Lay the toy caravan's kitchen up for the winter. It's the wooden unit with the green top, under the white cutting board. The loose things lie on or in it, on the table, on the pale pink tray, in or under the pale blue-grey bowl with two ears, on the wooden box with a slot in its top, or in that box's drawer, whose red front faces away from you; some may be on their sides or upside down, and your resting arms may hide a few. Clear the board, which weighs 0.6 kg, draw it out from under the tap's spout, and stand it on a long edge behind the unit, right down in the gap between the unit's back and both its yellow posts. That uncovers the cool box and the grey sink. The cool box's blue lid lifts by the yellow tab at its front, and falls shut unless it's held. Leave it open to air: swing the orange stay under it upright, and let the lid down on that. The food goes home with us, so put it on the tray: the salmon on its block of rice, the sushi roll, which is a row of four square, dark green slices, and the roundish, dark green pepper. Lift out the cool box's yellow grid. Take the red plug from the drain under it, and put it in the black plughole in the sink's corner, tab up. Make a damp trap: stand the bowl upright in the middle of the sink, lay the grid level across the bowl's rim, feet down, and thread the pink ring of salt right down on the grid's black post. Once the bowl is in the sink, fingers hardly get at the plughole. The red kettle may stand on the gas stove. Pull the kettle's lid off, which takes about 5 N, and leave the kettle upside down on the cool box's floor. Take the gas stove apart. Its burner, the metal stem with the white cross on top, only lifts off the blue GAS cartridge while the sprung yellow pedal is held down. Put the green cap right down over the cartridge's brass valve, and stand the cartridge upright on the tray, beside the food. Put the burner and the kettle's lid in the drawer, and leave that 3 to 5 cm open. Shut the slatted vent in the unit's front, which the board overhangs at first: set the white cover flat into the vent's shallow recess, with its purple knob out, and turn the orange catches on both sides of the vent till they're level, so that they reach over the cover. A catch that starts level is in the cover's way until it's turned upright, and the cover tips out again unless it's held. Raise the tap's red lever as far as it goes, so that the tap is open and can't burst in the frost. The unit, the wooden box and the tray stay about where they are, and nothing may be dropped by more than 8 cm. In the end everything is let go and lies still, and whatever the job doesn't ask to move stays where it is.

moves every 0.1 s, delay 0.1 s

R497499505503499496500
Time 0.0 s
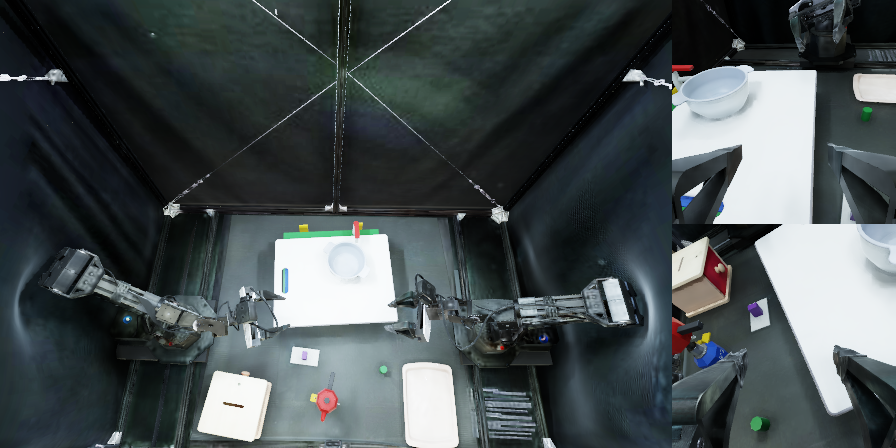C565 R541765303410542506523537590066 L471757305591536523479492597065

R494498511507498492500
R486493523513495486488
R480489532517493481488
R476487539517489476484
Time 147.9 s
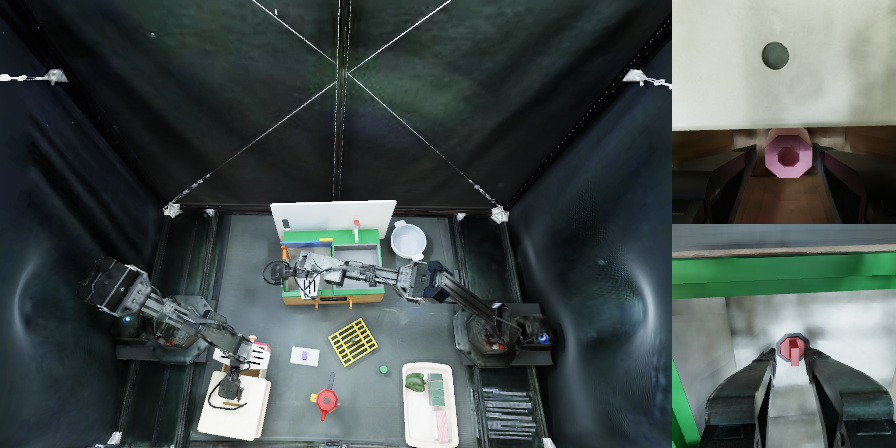C565 R484806338488599506497493600020 L443800277500600492599499483038

R497495508 L502499500500500499467
R497495507 L502499500500500499467
R497495507501501502480 L502499500500500499467
R500500500500500500480 L500500500500500500490
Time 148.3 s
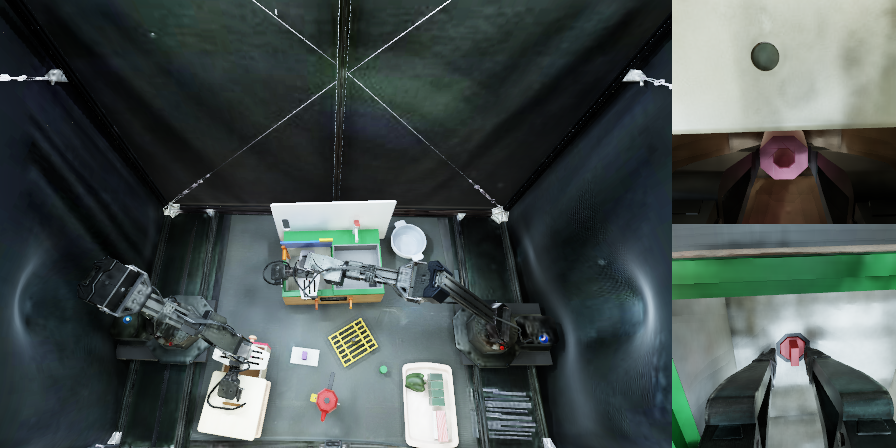C565 R484806339488599506497494600017 L443800277499600493599499483034

R500500500500500500486
R500499501500500500486
R500500501500500500486
hold
R500500500
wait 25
R500500500500500500514
R500500498499500500510
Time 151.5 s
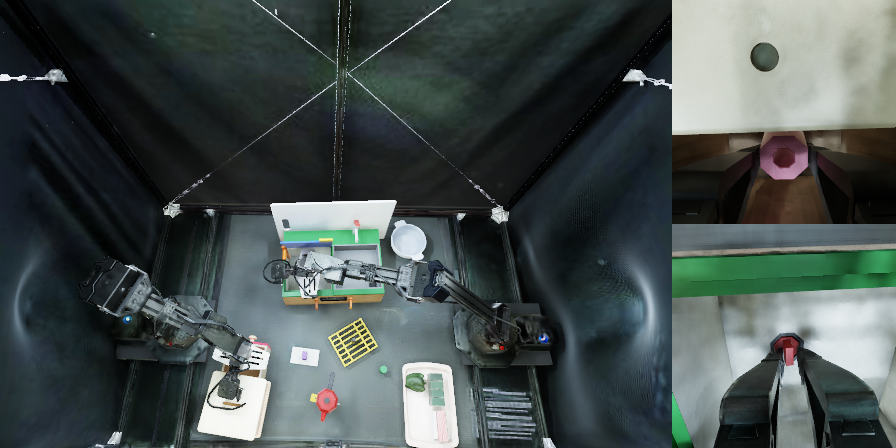C565 R484806339488599507497493600010 L443800277499600493599499483034

R500499500500500500506
R501497502
R501496502
R500495502
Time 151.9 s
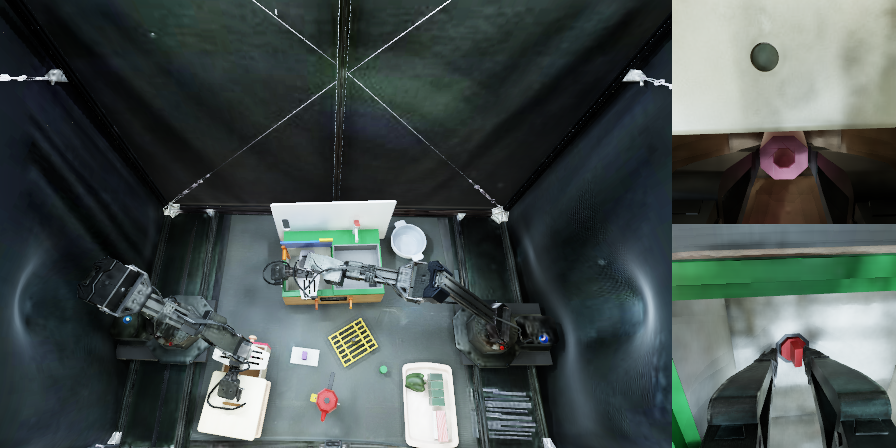C565 R484806338488599506497493600018 L443800277499600493599499483034

R500495502
R500495501
R500496502
R500496502
R500496502500500500482
R500496502500500500482
R500496501499501500487
R499496501499500501487
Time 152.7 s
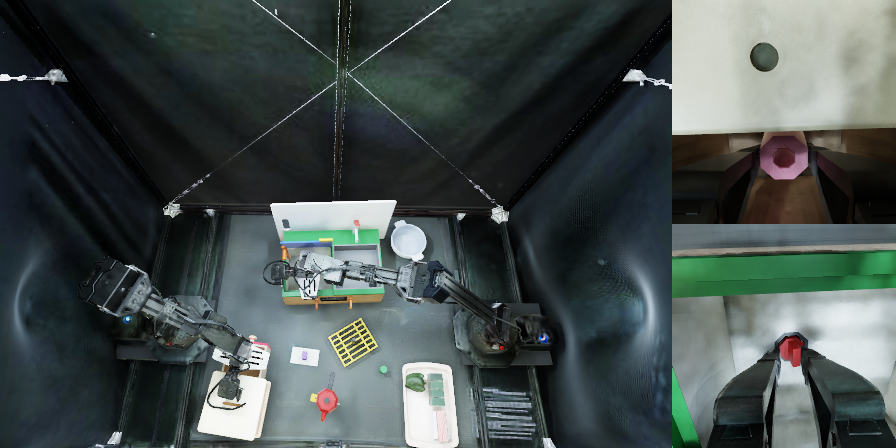C565 R484806339489599506497493600013 L443800277499600493599499483034

R499496501499500501487
R500496501
R499496501
R499496501
R499496501
R499496501
R499496501
R499496501
R500496501
R500496501
R500497501
R499496500
R499496501
R499496501
R499496501500500500514
R499496501500501500507
R499496501
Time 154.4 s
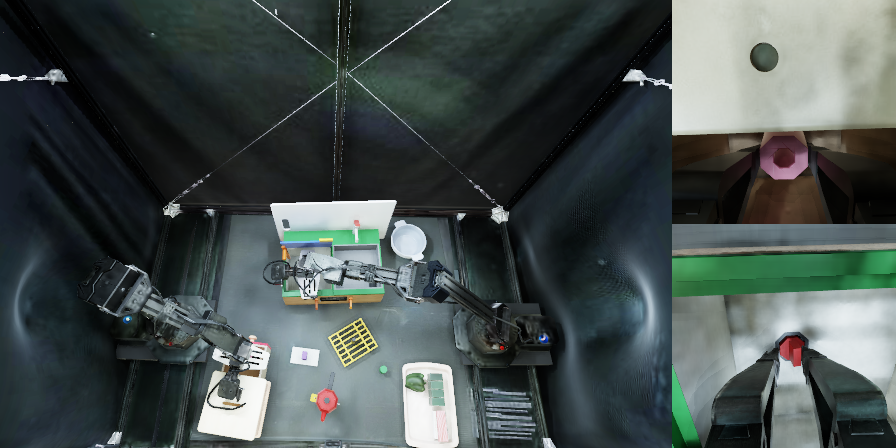C565 R484806338489599506496494600018 L443800277499600493599499483034

R499496503
R498496503
R498496503
R498496503
R498493504
R498490504
R498487503
R497485503
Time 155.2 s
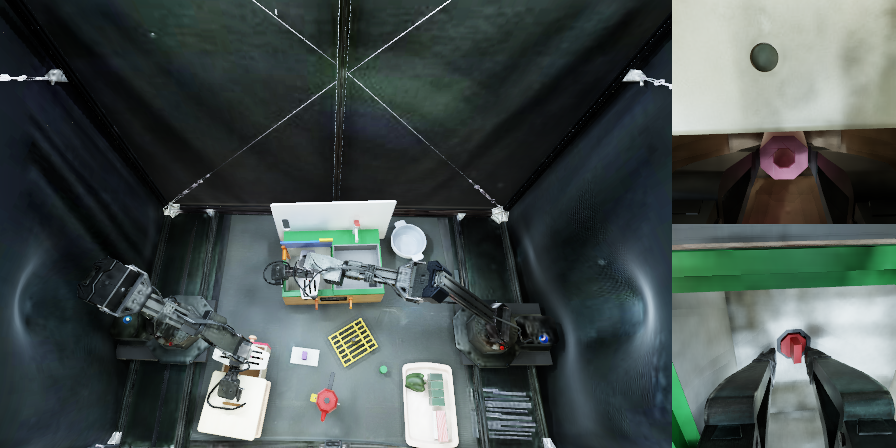C565 R485806338491599505496494600020 L443800277499600493599499483034

R496485503
R494486504501500504500
R494487504501500504500
R495487503501501504500
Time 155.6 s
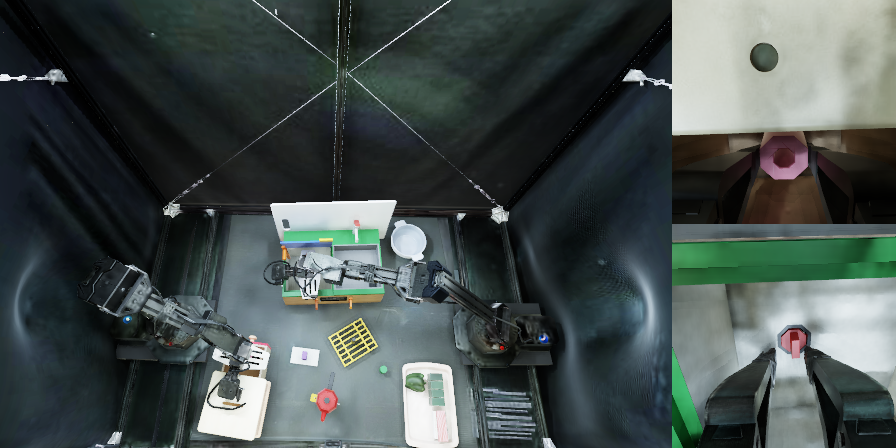C565 R485805338492600505496495600020 L443800277499600493599499483034

R495487504501501503500
R495487504501500503500
R495487504501500503500
R495488504501500503500
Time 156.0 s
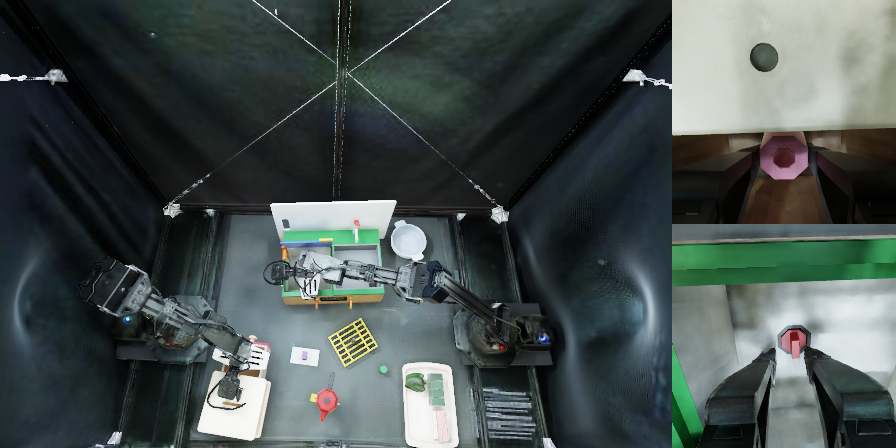C565 R485805338492600505496495600020 L443800277499600493599499483034

R495488504501500504500
R495488504501500504500
R495488504501501503500
R496488504
R497488504
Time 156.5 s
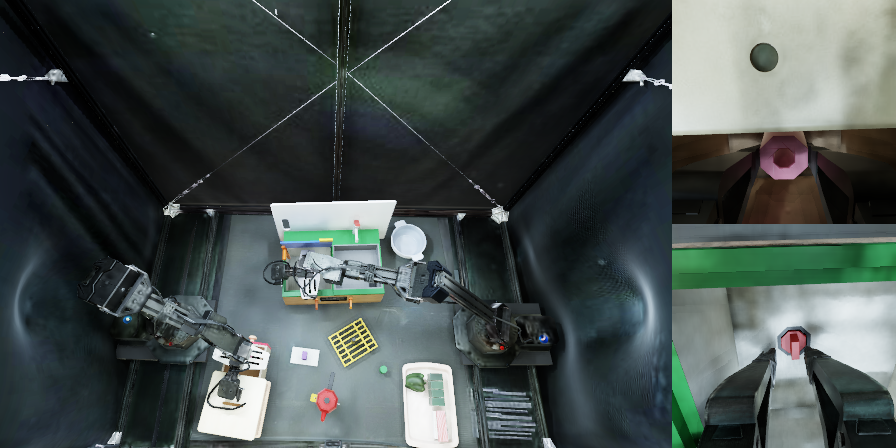C565 R485805338491600505496495600020 L443800277499600493599499483034

R496488504501500503500
R495488504501500503500
R495488504501500503500
R495491504501500503500
R495494503501500503500
R494497503501500503500
R495500503
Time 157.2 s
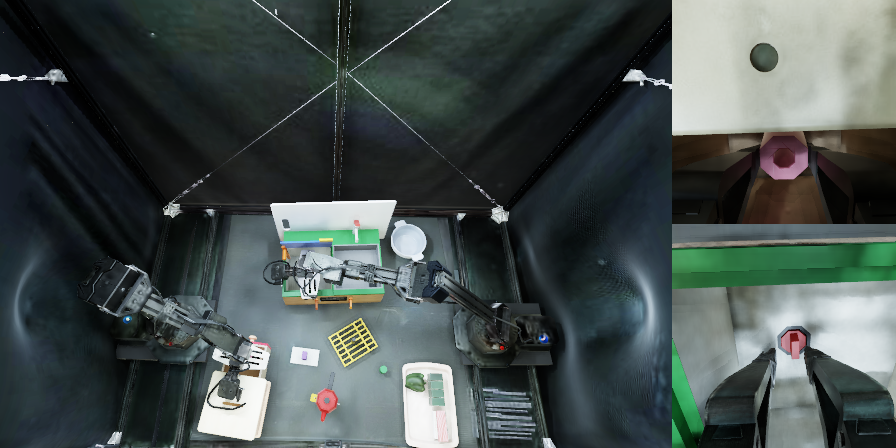C565 R485805338491600505496495600020 L443800277499600493599499483034

R496499503
R496497502
R497496502
R497496502
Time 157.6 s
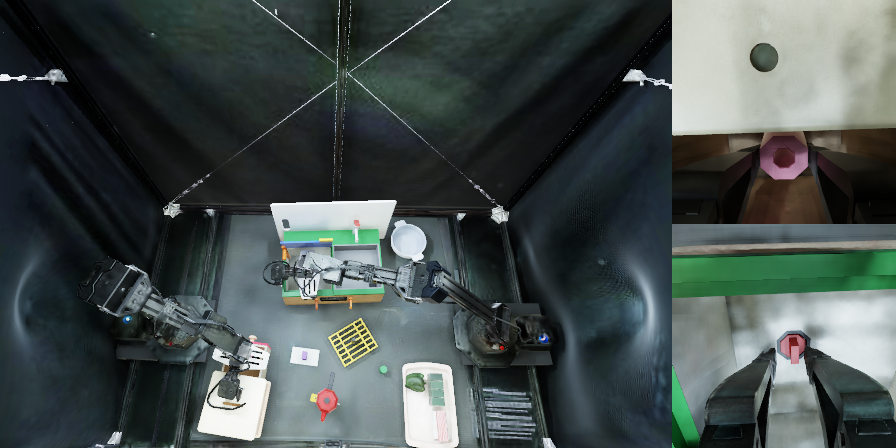C565 R485806338491599505496495600020 L443800277499600493599499483034

R497496502
R497496502
R497496502
R497496502
R497496502
R497496502
R497496502
R497496502
R497496502
R497496502
R497496502
R497496502
R497496502
R497496502
R495491504501501503500
R493485506502501504500
R493485505502501504500
R494486505501501504500
R495488504501501504500
R495487504501501504500
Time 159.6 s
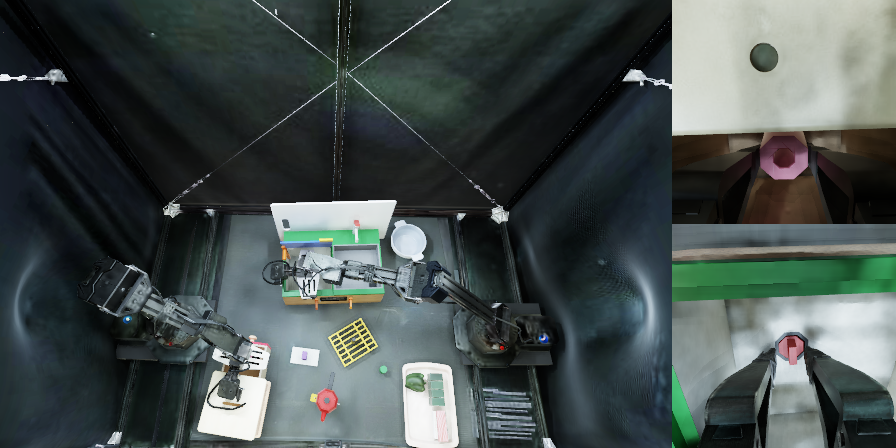C565 R484806339489599506497494600020 L443800277499600493599499483034

R496487504501501503500
R497487504
R497487504
R497487504
R497487504501501503500
R497487504501501503500
R497487504
R497487504
R497487504
R497487504
R497487504
R497487503
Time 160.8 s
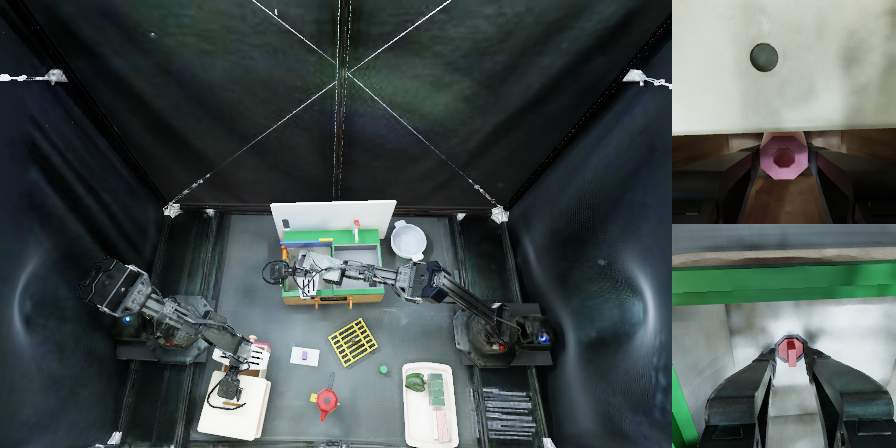C565 R483805339489599506497494600020 L443800277499600493599499483034

R497489502
R498494502
R498495502
R499495502
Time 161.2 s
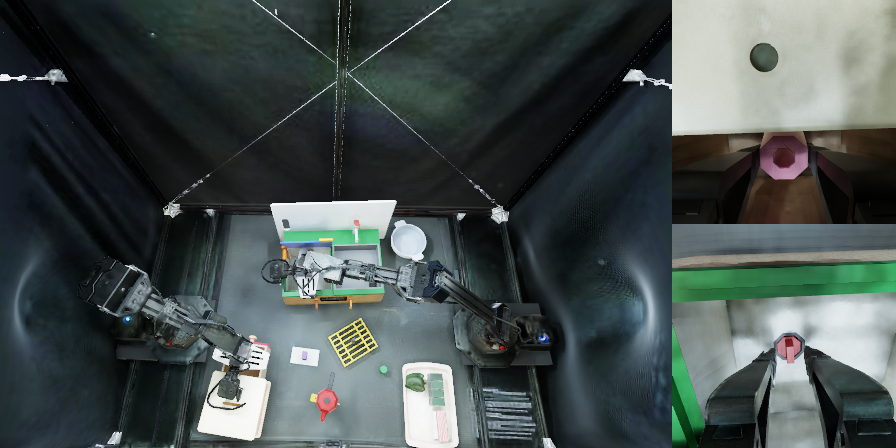C565 R483804339488599506497493600020 L443800277499600493599499483034

R499496501
R499495502
R499495502
R499495502
R499495502
R499495501
R499496502
R499498502
R499498502
R499498501
hold
R500499501
R500499501
R499498502
R499498502
R499498502
hold
R500501501
R501504501
R502506501
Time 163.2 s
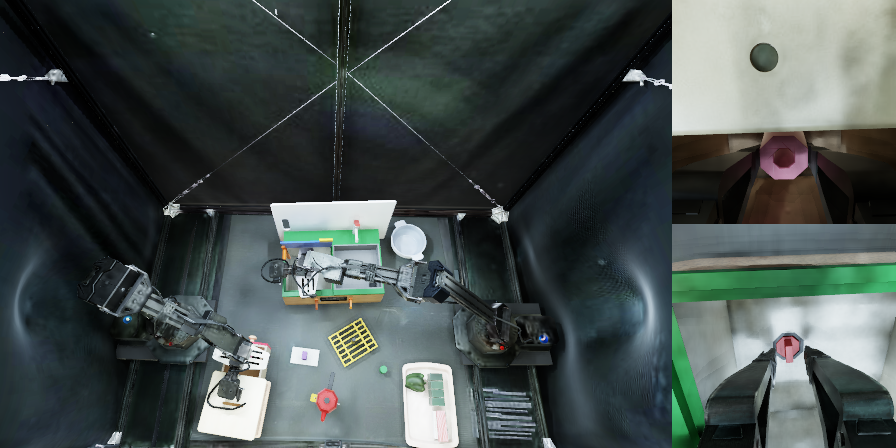C565 R482803339487599506497493600020 L443800277499600493599499483034

R504508500
R504507500
R503504500
R503502500
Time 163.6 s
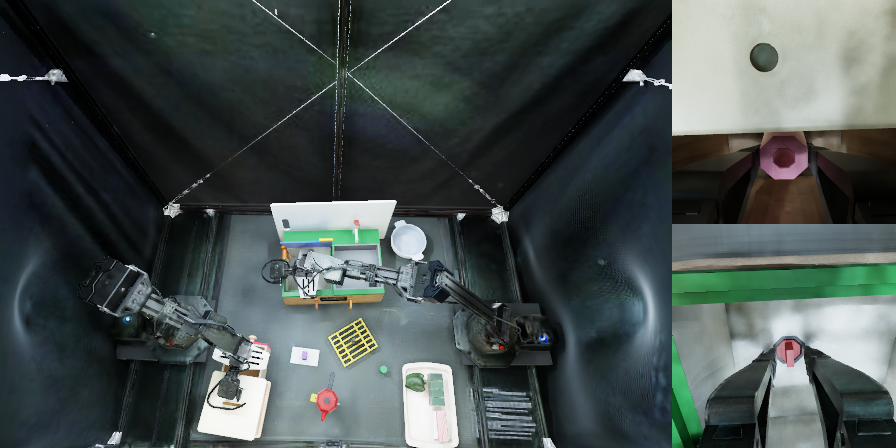C565 R483804339486599507497493600020 L443800277499600493599499483034

R503503500
R503502500
R503503500
R503502500
R502502500
R503502500
R502502500
R502502500
R502502500
R502502500
R502502500
R502502500
R503504500
R503505500
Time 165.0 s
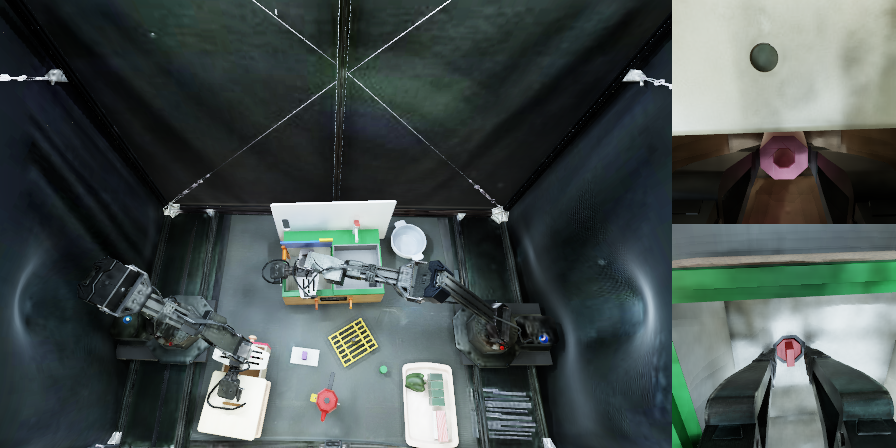C565 R483805339487599507497493600020 L443800277499600493599500483034

R501502500
hold
R500499501500500500480
R500500501500500500480
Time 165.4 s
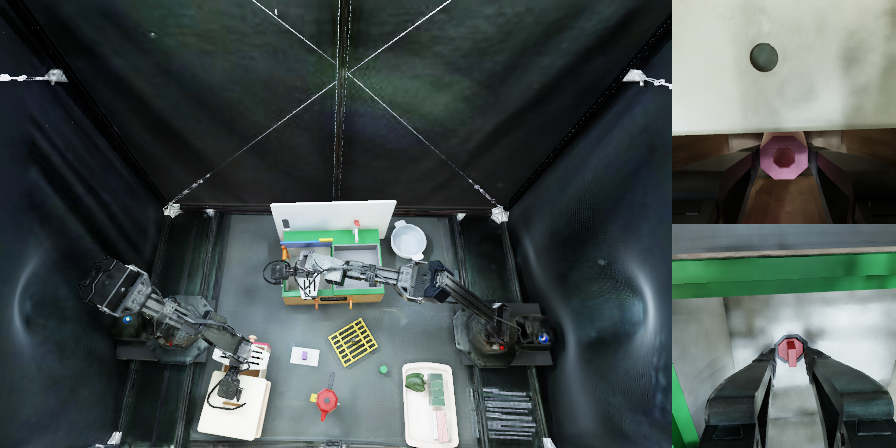C565 R484806339487599507497493600008 L443800277499600493599500483034

R501501501500500500492
hold
hold
hold
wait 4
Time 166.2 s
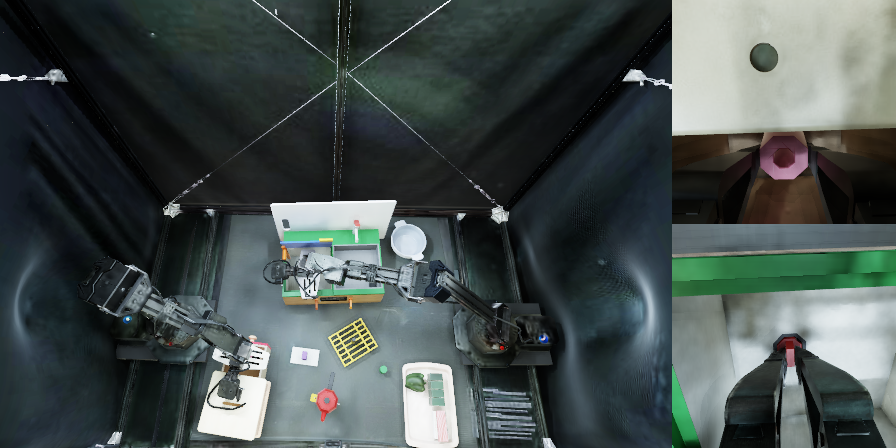C565 R484806339487599507497493600005 L443800277499600493599500483034

R500493501502500500496
R500484501504500500496
R500471500509500500496 L500493500
R499461499514500500496 L500486501
R497456493515499501496 L502478501
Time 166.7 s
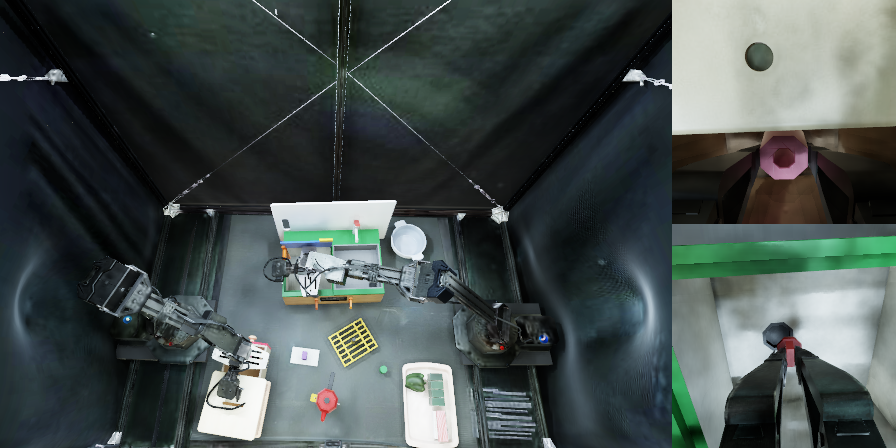C565 R485800341488598514499486599005 L442800277498600493598501483034

R495455488514498501496 L505472500
R503457484511505502496 L507464500
R510459482508512503496 L508458501
R524469474502523504496 L508454502
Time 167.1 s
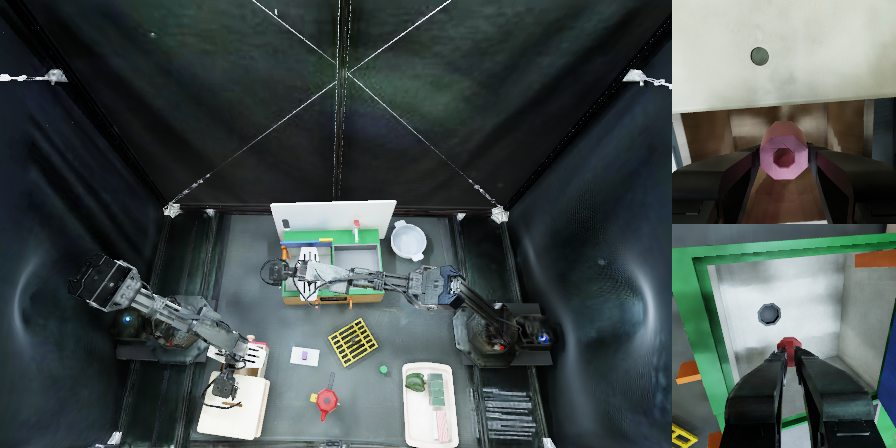C565 R486786338487595528504472596005 L441791278497600494598502481034

R534480467498531505496 L508452503499499497490
R540486464495534505496 L520459508499495498490
R541487463495534505496 L532466512499492498490
R543491470494534504496 L552482521499486497490
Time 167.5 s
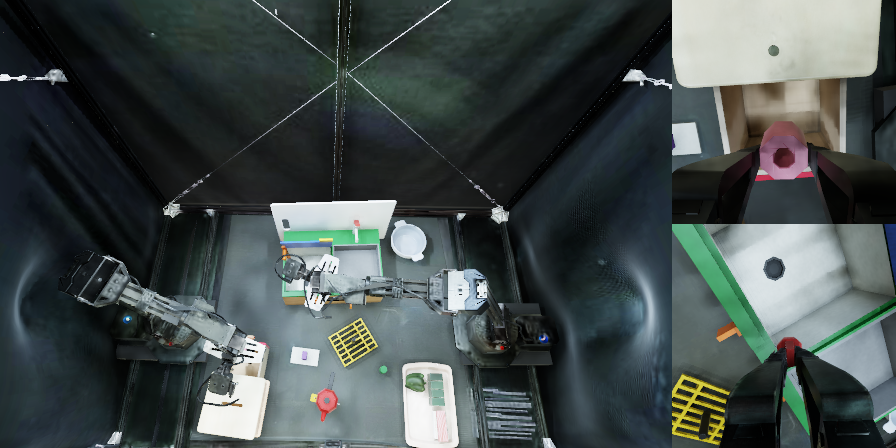C565 R497778329492595530543477587005 L443778280497600493599502484034

R544495476494535504496 L567494527500483497490
R545501494494535504496 L575504530500480497490
R546506507494535504496 L577507531500479497490
R547511519494536504496 L572522529500479497490
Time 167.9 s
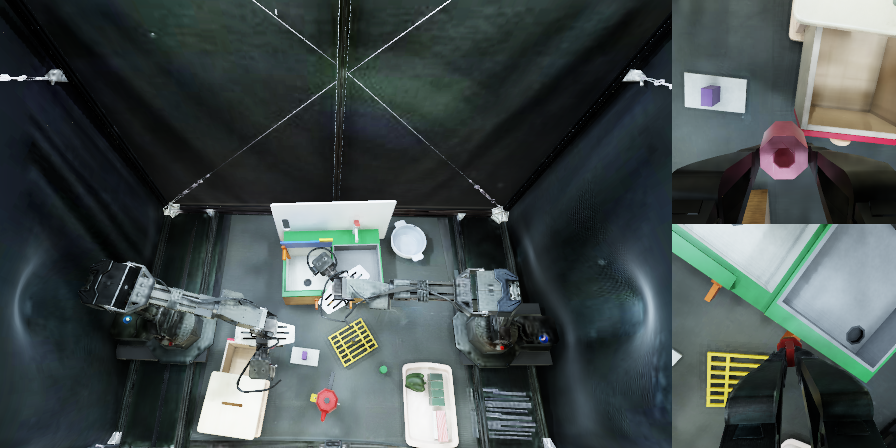C565 R512775323497597524579487560005 L464778289498600493600502505034

R548512526494537504496 L566534527500479497490
R543512525495533504496 L553542522500481496490
R538512522495529503496 L544544518500483496490
R528512515496521502496 L529535510500490496490
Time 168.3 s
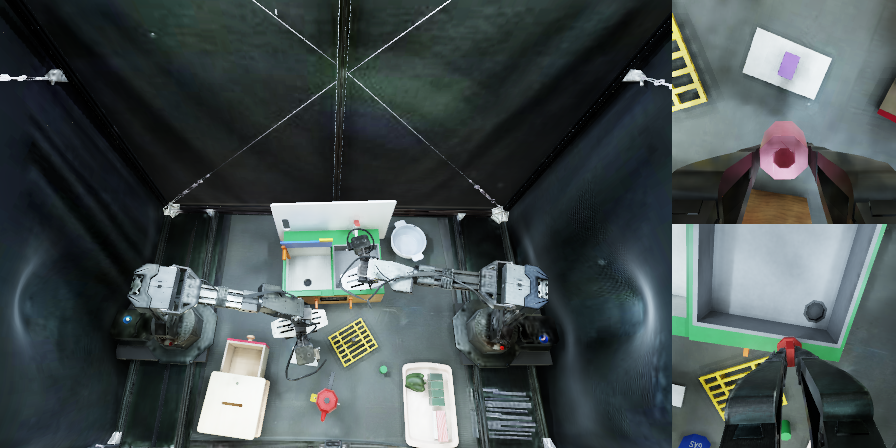C565 R528776332499598518598497521005 L484793298499600493596503529034

R520510511497515501496 L519527505500495496490
R511509505499508499496 L513516502500498496490
R505508502499503498496 L508511502500499497490
R501507500 L505504502
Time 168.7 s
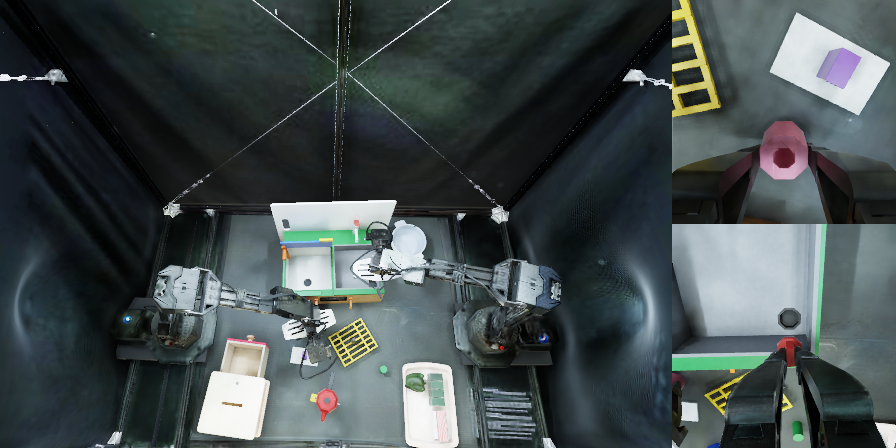C565 R535777336499599515600501504005 L489803299502600493594501534034

R500507500 L504500502
R500506501 L502500502
R501507501 L502500502
R501507501 L503500502500499499517
R501507501 L503500502500499499517
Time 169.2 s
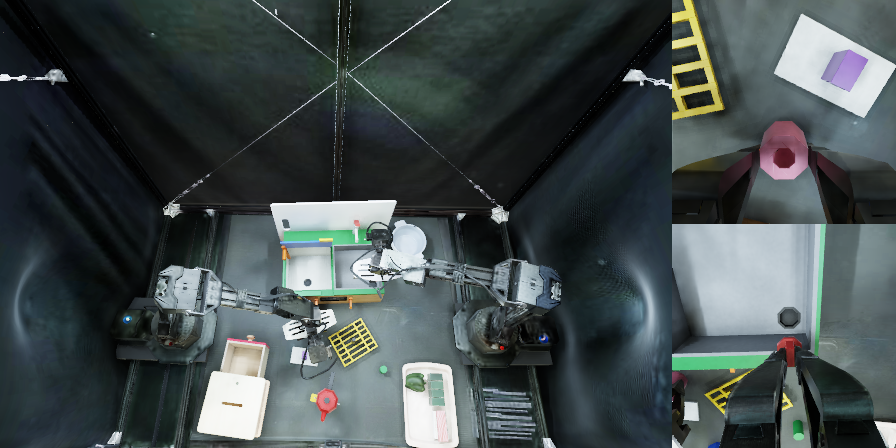C565 R535777336499599514600501503005 L489804299502600493594500534034

R501507501 L502500502500499499515
R501507501 L503496502
R501506501 L504495502
R501506501 L504495502
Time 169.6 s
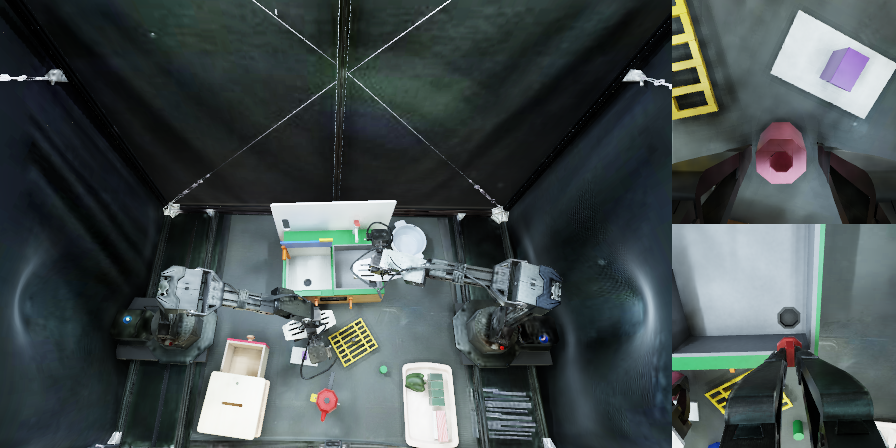C565 R535777336499599514600501503005 L489805299501600493594501534050

R501506501 L504495502
R501506501 L504495502
R501506501 L504495502
R501506501 L504495502
R501506501 L504495501
R500505501 L504495501
R500503501 L503496500
L503496501
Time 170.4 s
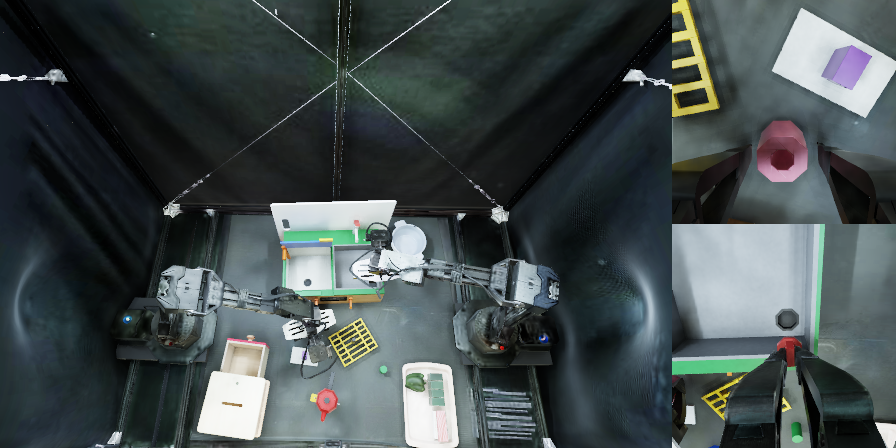C565 R535779336500599514600499503005 L489805299502600493594501535050

L503496501
L502497500
L502497500
L502498500
L502497500
L502498500
L502498500
L502497500
L502497500
L502498500
L502498500
R500503501501500495496 L502498500
R500506502501500490496 L502498500
R500511502501500484496 L502497500
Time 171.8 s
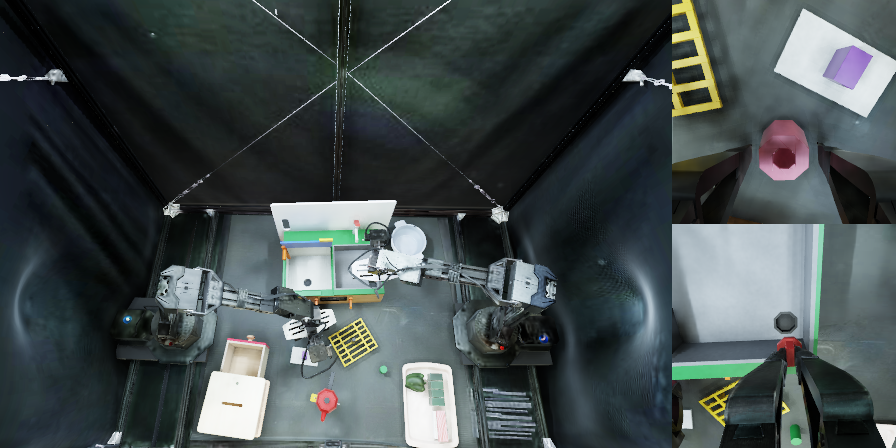C565 R535780337504599514600495503005 L489805300502600493594500535050

R500514502500499480496 L502498500
R500518499500499484496 L502498500
R499520498501499490496
R498519498501499496496
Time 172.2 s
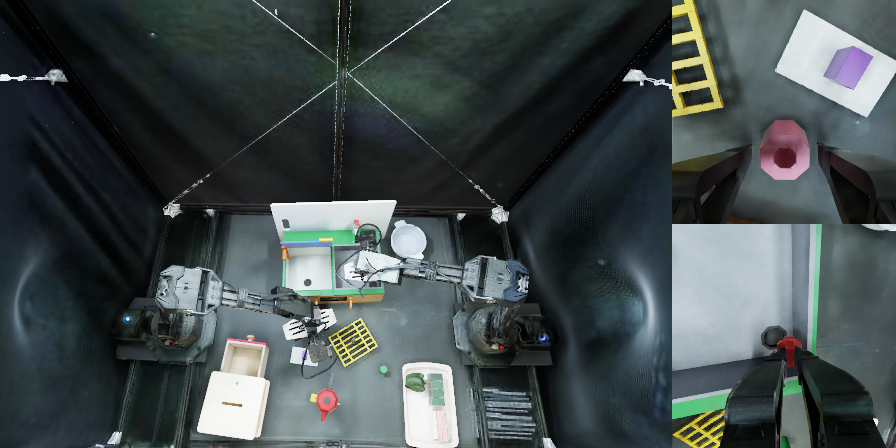C565 R536787338526596515596474503005 L489805300502600493594500535050

R498517497
R499513497
R501512496
R502510496
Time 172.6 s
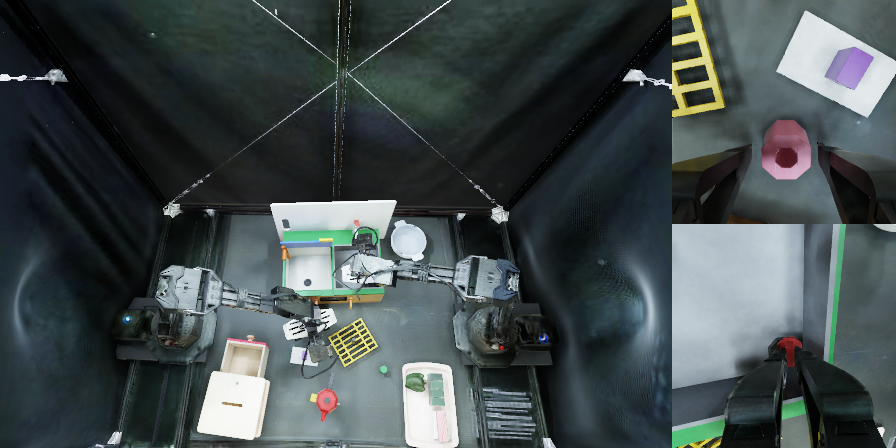C565 R535791339526595515596474503005 L490804300503600493594500535050

R502509496
R503507496
R503504496
R503502495
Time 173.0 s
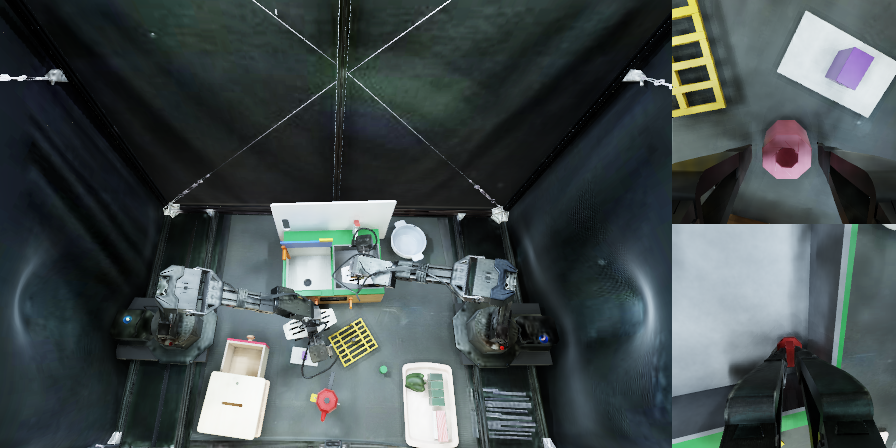C565 R535793339526595515596474503005 L490804300503600493594500535050

R502502496
R502502496
R502502496
R503502496
R502502496
R502501496
R502501496
R502501496
R501501497
R501501497
R501501497
R501501497
R501501497
R501501497
R501501497
R501501497
R501501494
R501502491
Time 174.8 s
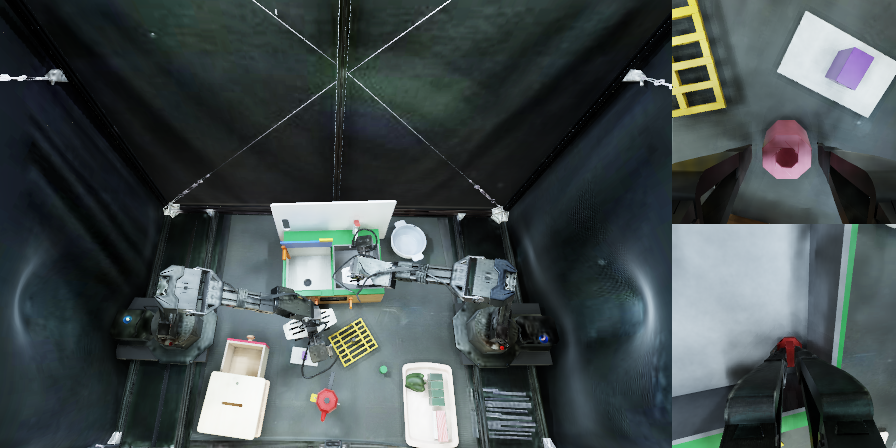C565 R535794338526595515596473503005 L490804300503600493594500535050

R501503489
R502504487
R500504485
R500504483
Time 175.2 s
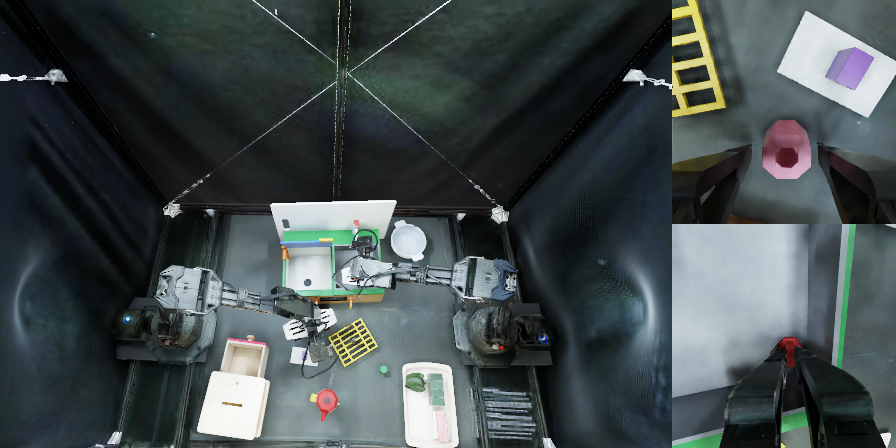C565 R535794338526595517596473502005 L490804300503600493594500535050

R500504484
R501504485
R499505488
R497505489
